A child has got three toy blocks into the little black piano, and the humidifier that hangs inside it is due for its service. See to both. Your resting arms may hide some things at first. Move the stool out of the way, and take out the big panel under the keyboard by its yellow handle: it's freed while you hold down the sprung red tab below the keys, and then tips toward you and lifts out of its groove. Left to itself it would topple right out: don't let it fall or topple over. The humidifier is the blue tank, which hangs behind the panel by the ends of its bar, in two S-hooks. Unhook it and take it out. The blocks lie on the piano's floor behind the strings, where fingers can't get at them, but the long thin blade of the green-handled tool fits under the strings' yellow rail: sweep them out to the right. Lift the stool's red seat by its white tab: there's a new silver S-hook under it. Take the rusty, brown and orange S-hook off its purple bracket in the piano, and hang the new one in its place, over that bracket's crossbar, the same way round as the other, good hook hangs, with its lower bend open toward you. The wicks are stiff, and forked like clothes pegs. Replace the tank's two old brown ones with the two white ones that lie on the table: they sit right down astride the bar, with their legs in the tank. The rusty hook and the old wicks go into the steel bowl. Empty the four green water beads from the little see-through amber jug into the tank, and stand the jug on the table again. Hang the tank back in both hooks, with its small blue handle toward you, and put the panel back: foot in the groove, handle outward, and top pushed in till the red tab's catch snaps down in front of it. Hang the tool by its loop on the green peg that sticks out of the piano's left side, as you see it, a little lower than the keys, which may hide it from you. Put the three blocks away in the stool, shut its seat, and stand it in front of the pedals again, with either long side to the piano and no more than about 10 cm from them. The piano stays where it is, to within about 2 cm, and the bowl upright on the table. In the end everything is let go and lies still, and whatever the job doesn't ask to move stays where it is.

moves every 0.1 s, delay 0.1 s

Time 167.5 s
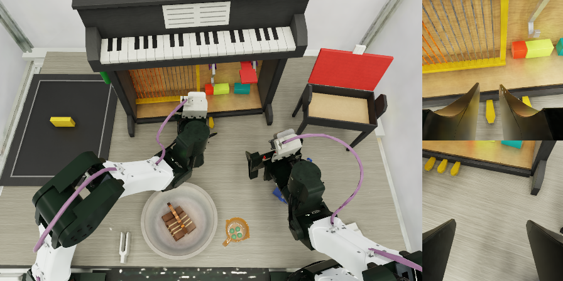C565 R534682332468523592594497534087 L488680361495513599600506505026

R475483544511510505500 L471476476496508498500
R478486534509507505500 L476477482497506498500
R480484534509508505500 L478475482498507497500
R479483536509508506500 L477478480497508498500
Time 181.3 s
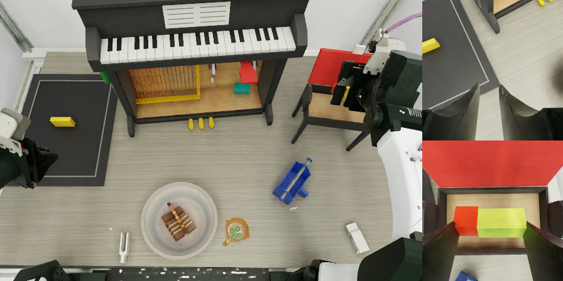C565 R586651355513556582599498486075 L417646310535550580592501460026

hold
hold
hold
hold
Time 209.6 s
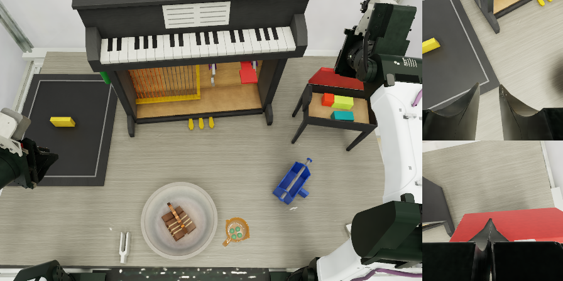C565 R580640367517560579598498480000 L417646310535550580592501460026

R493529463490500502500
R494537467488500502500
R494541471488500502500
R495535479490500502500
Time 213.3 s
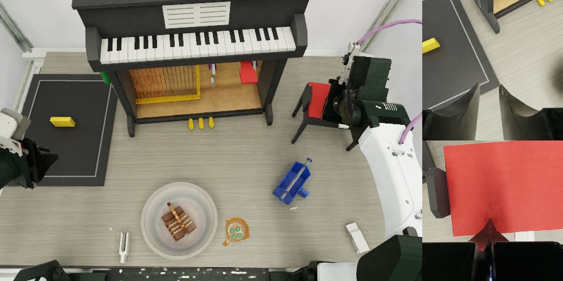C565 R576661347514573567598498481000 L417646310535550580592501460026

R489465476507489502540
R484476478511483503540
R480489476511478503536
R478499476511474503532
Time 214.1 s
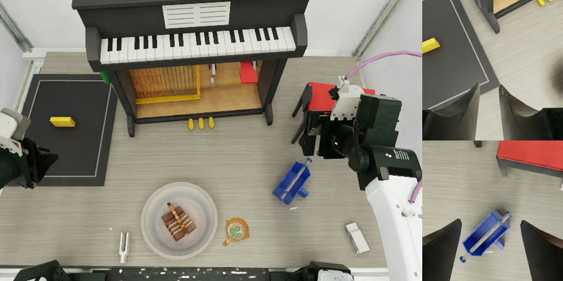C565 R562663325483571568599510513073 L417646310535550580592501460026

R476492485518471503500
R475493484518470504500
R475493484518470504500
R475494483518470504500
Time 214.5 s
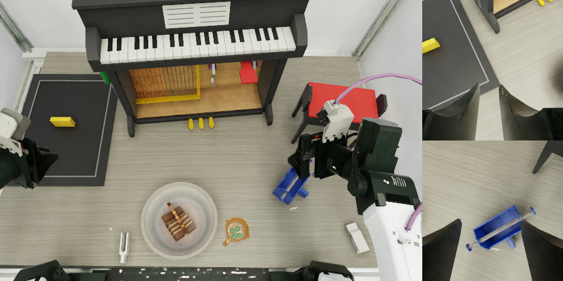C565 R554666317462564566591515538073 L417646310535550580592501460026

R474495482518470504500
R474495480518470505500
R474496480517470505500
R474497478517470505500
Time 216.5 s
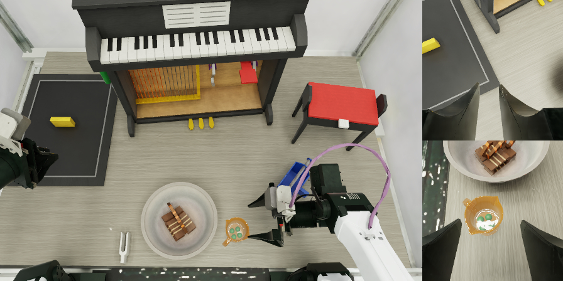C565 R523681278406534501502502600073 L417646310535550580592501460026

R491494495504493507500
R491494494503493507500
R492493496503494507500
R494492498503497506500
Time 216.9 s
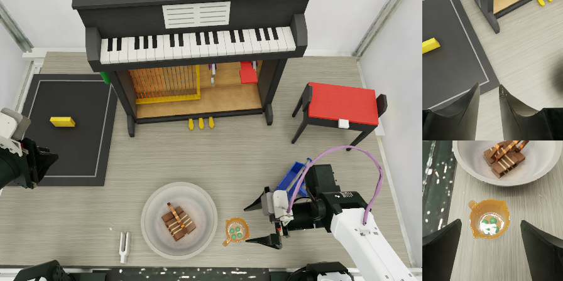C565 R521682276406533495495500600073 L417646310535550580592501460026

R496491500502498506500
R497490501502499505500
R497489503503499505500
R497489503502500505500
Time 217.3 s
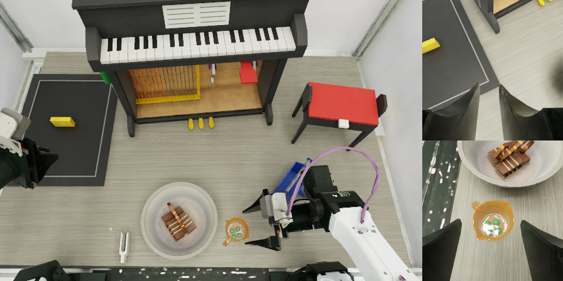C565 R521683275406532493493500600073 L417646310535550580592501460026

R497490504502500505500
R498491504502500504500
R499493504
R499495504
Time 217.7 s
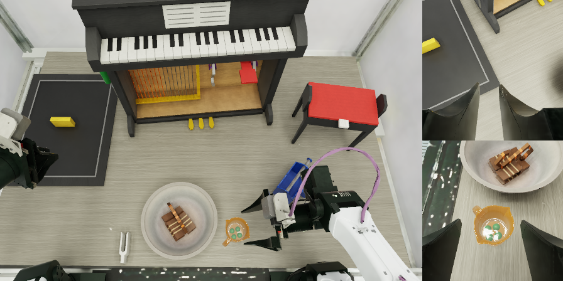C565 R520681275404528493492499600073 L417646310535550580592501460026

R500498503
R501500502
hold
hold
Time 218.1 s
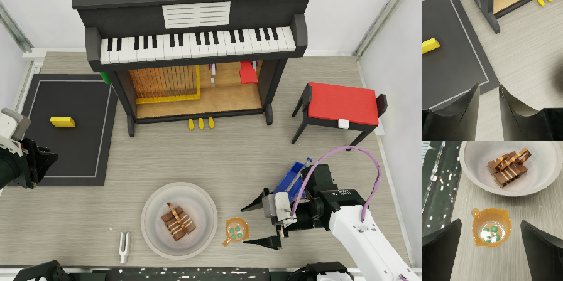C565 R519680275404527492492498600073 L417646310535550580592501460026

hold
hold
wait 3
R498508506502501499513
R496515512505501499513
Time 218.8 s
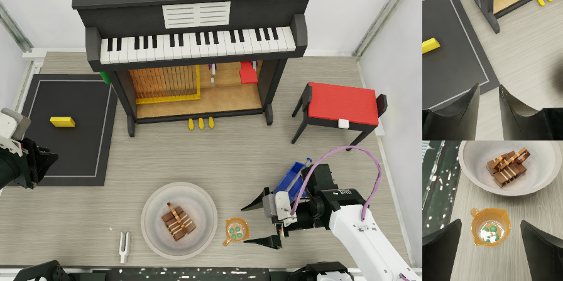C565 R520680276404527493492498600075 L417646310535550580592501460026

R495522511504501499509
R494528506
R494531501
R494530500
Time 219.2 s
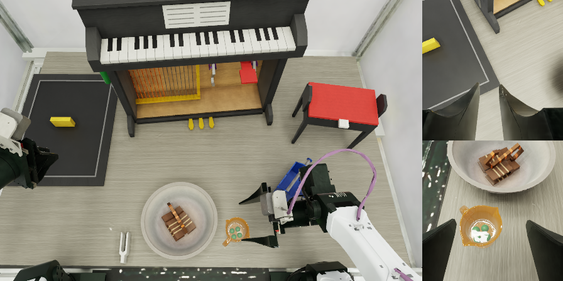C565 R519684279404527495493494600086 L417646310535550580592501460026

R494528500
R494526500500500498500
R494523501
R495522502
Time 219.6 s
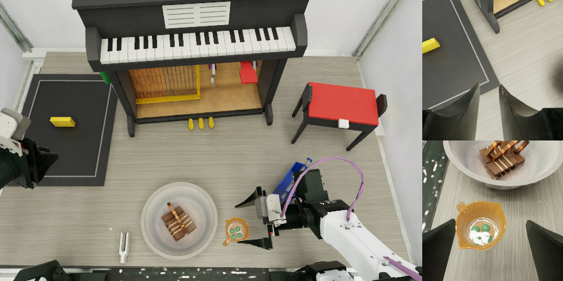C565 R517691278404526494493495600086 L417646310535550580592501460026

R495521501501501497500
R495521501502501497500
R495522493499500497500
R496523487496499498500
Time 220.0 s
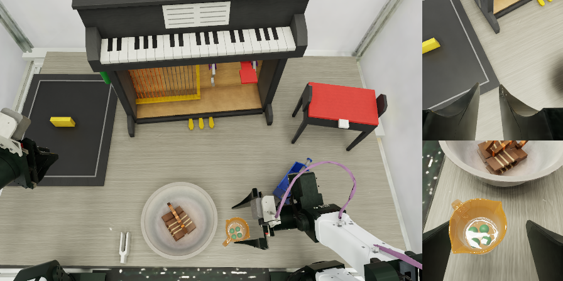C565 R515695278404526494492495600086 L417646310535550580592501460026

R498519488496499498500
R499513492
R500507496
R500505496
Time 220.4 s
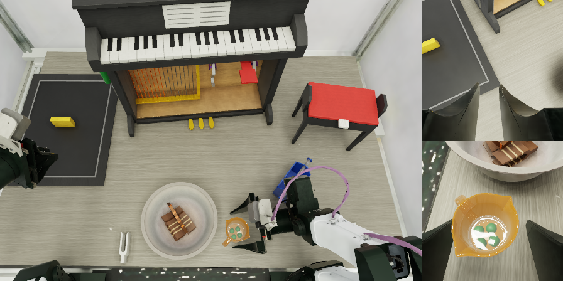C565 R515699276404526492491499600086 L417646310535550580592501460026

R500506495
R500506495
R500505495
R501504497
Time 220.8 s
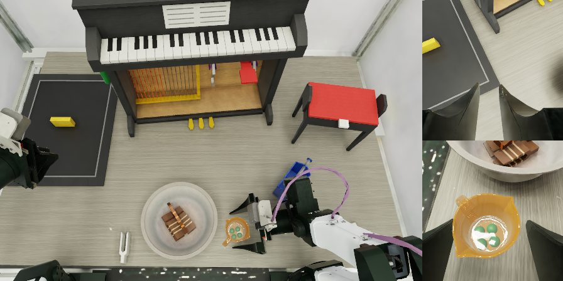C565 R514700276404526491491498600086 L417646310535550580592501460026

R501503500
hold
R500500501501500499460
R500500500500500500460
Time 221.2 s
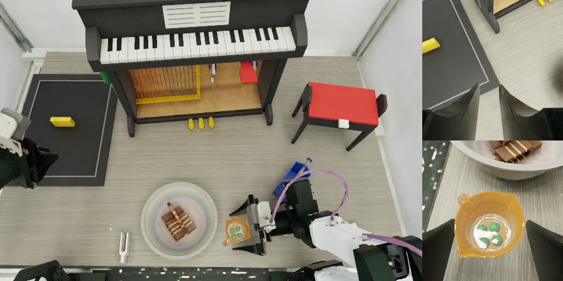C565 R514701275404528491491499600081 L417646310535550580592501460026

R500500500500500500460
R500499500500500500460
R500499499500500500460
R500499500500500500460
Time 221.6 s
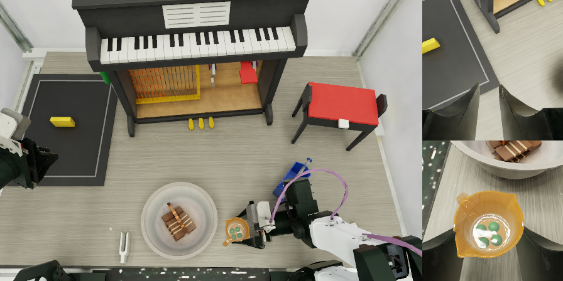C565 R515701275404528492491499600056 L417646310535550580592501460026

R502492492494500499490
R503484484488500498490
R503473486490500498490
R501465493493500499490
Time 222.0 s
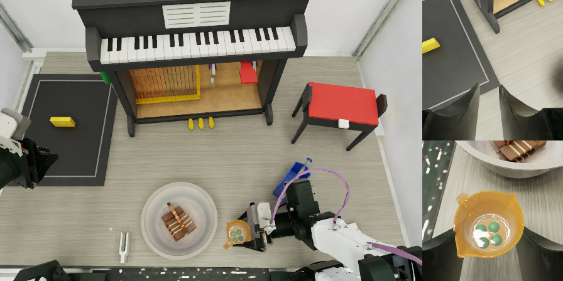C565 R515699273405529491491503600056 L417646310535550580592501460026

R500461498496500500490
R499461498496500500490
R498460503500499501490
R497457509504499502490
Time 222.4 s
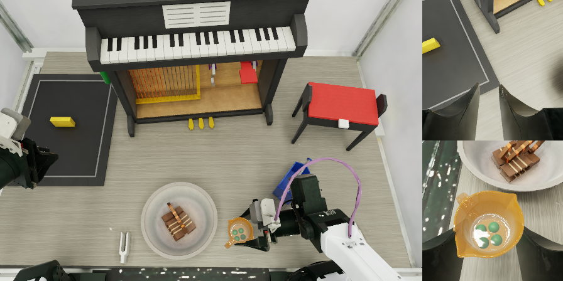C565 R515688273405529491492502600056 L417646310535550580592501460026

R497468509504499502490
R498480505503499502490
R499490501
R499493501
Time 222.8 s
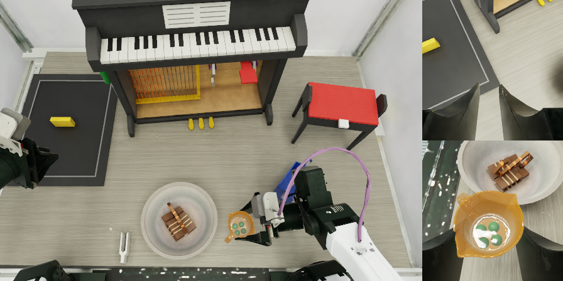C565 R515681275405529492492499600056 L417646310535550580592501460026

R499492502
R499492503
R498492504
R498493504
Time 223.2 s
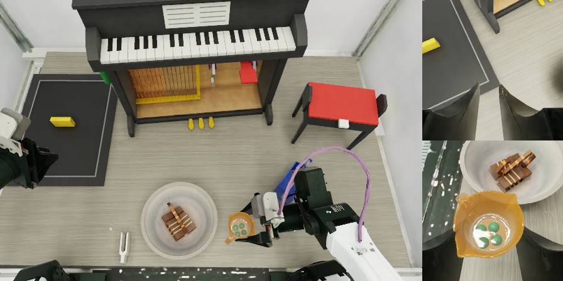C565 R515681275405529492492500600056 L417646310535550580592501460026

R499496502
R499497501
R499498500
R499499499
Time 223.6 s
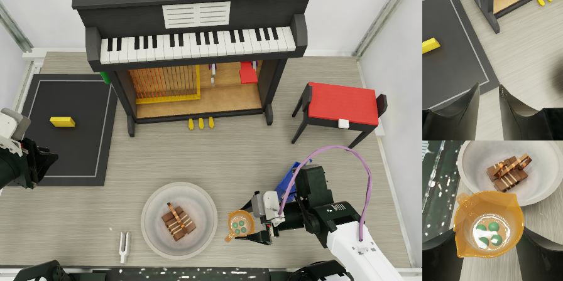C565 R515680276405529492491498600056 L417646310535550580592501460026

hold
hold
hold
hold
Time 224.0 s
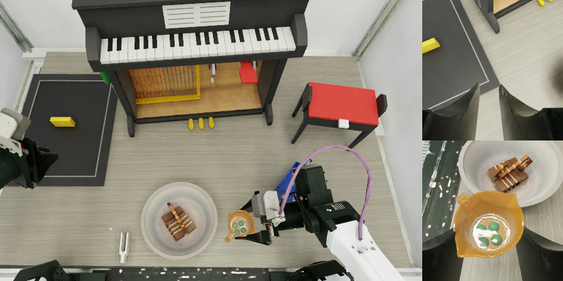C565 R514679275404528491491498600056 L417646310535550580592501460026

hold
hold
hold
R509504499498503493490
R519509499496506486490
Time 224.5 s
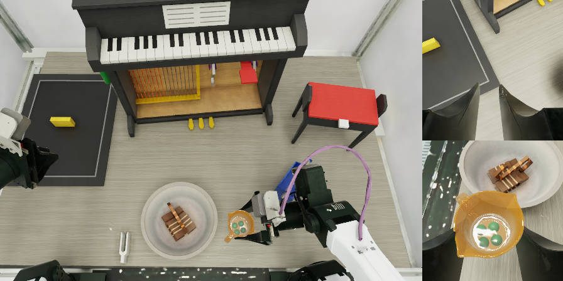C565 R514679275404528491490499600056 L417646310535550580592501460026

R528505508496511482490
R535503517498515479490
R539501520498516478490
R541501520498516477490
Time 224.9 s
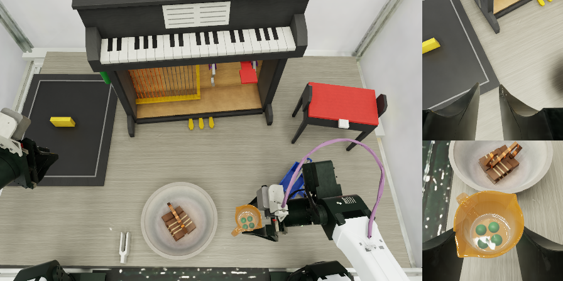C565 R520677279407537500500500600055 L417646310535550580592501460026

R544503517497516477490
R545505515496516477490
R548507513495516477490
R549508512494515476490
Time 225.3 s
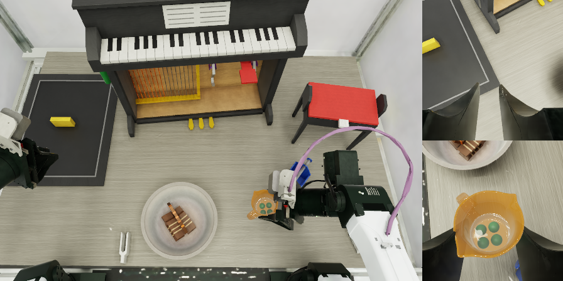C565 R531674287416551515516497599056 L417646310535550580592501460026

R551510511494515476490
R553511509494515476490
R555513508494515476490
R557514508494515477490
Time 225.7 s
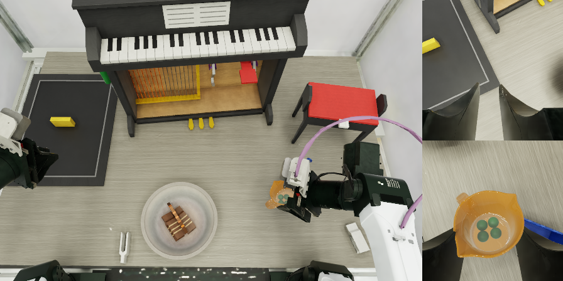C565 R544675293429565526530496595055 L417646310535550580592501460026

R545513505495511481490
R546513505494513482490
R548512505494514482490
R546510506494514483490
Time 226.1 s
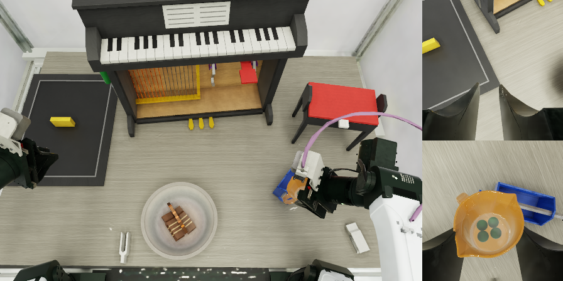C565 R555677296442575531541494591056 L417646310535550580592501460026

R550511507494516481490
R550512507493516480490
R544511505494515483490
R539513505493515482490
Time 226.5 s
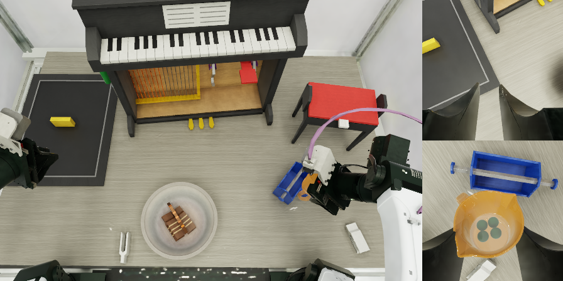C565 R566680299455583533550492586055 L417646310535550580592501460026

R534516505493513481490
R527519505492512480490
R521522505491510480490
R516519501492508483490
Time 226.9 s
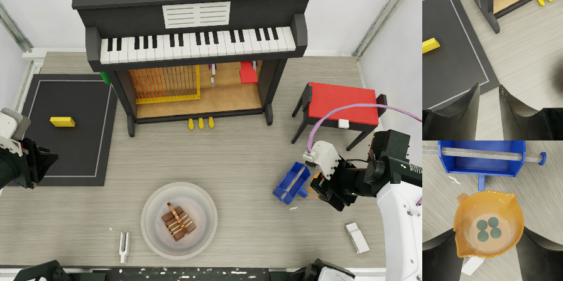C565 R573683301468589532555490583055 L417646310535550580592501460026

R512518497493507487490
R509517493493505490490
R506516492493503492490
R503516491493502493490
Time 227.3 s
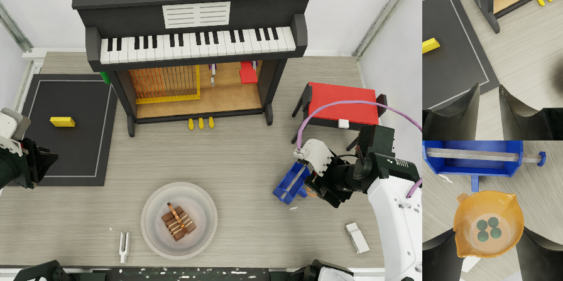C565 R573686302476592529555488583055 L417646310535550580592501460026

R503516491493502493490
R503516490493502493490
R504515491493502493490
R506513491494503493490
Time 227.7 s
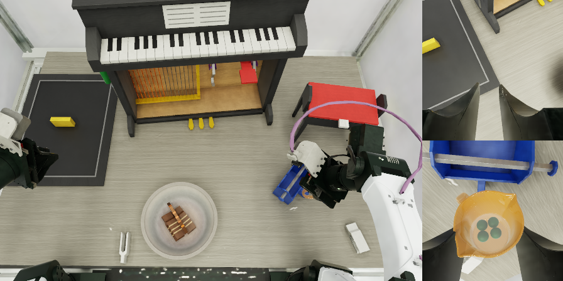C565 R571688302476594525553491584055 L417646310535550580592501460026

R508511492496503493490
R509509492496504494490
R510509492497504494490
R510508493497504494490
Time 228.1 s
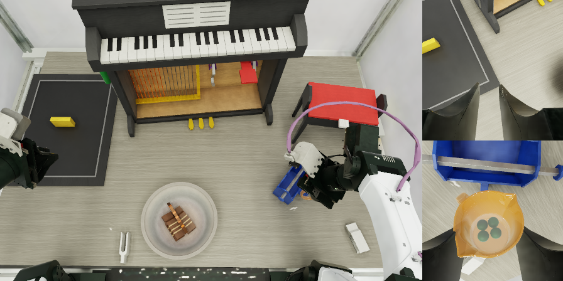C565 R570689302476594524552492585055 L417646310535550580592501460026

R510508492497504494490
R509506493497503494490
R507503496498503495490
R505501499499502497490
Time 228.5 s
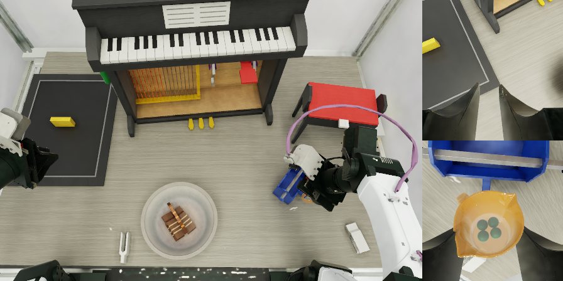C565 R572691300480595522554492584055 L417646310535550580592501460026

R502500500
hold
hold
hold
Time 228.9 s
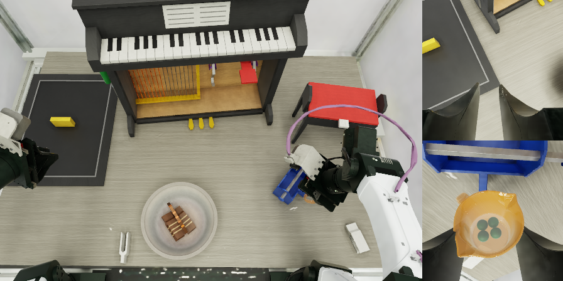C565 R573691300483596522555491583055 L417646310535550580592501460026

hold
R502500496497502495490
R506501492493505490490
R506501493491506487490
R506501494491505487490
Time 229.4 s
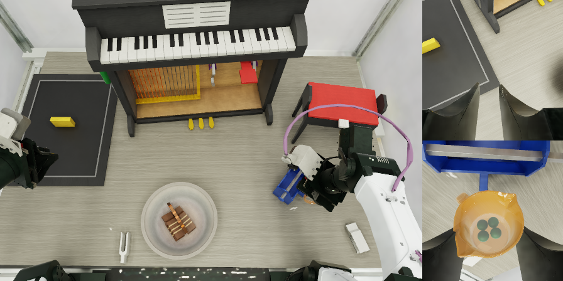C565 R573692299487597520555490583055 L417646310535550580592501460026

R505499497491505487490
R504496500493504487490
R504493503493503486490
R504493503494503486490
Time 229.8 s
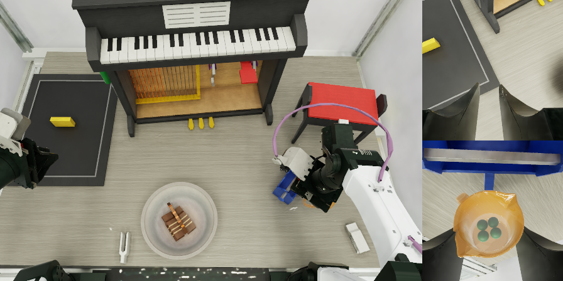C565 R573693298499599511555491583055 L417646310535550580592501460026

R505493502493503486490
R505493501493503486490
R505493501493502486490
R504493501493502486490
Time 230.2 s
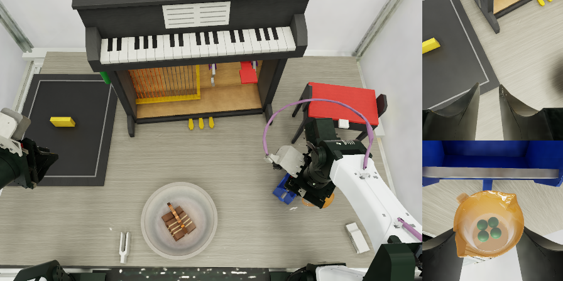C565 R572693299510599505554490584055 L417646310535550580592501460026

R504493500493502487490
R504492500493502487490
R505491500493501487490
R505490500493501487490
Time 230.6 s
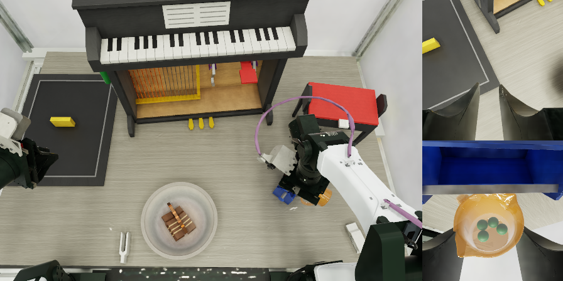C565 R571694300520598499553490584055 L417646310535550580592501460026

R505489500493501488490
R506488499493501488490
R506488498493501488490
R506488497493501487490
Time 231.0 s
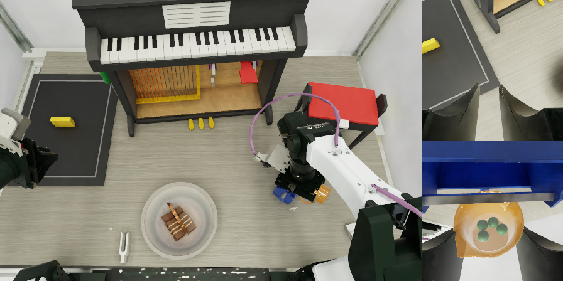C565 R571693300528596495552490585055 L417646310535550580592501460026

R506488497493501487490
R506487497493501487490
R506487497493501487490
R506487498492500487490
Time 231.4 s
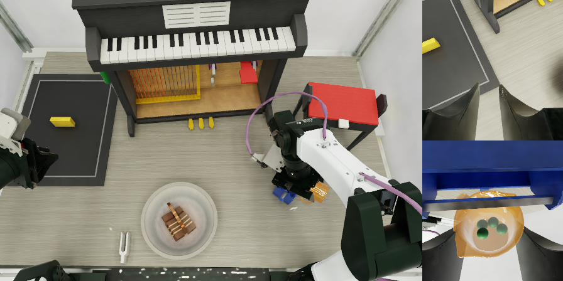C565 R571692301535593490551489585055 L417646310535550580592501460026

R506487497492500486490
R507486497492500486490
R507486497492500486490
R507485497492500486490
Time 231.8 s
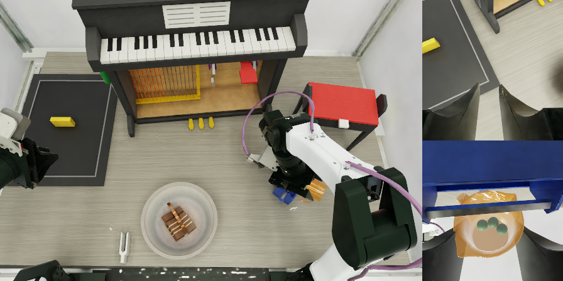C565 R570692301543589486551489586055 L417646310535550580592501460026

R505487499492499488490
R504489499493498490490
R503490500494498492490
R505489499495498493490
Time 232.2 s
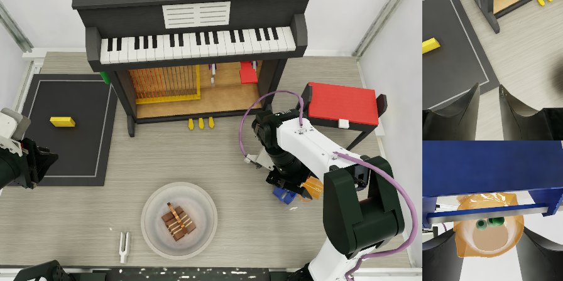C565 R569691302549586482550490586055 L417646310535550580592501460026

R506489499495499494490
R507489498496499494490
R507489497496499494490
R507489497496499495490
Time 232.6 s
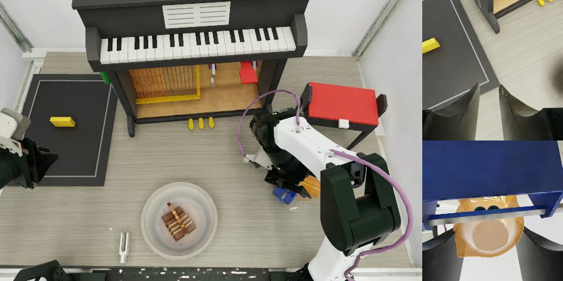C565 R569691302549585482549490586055 L417646310535550580592501460026

R507489497496499495490
R506490497496499495490
R505493497496499496490
R504496497497499498490
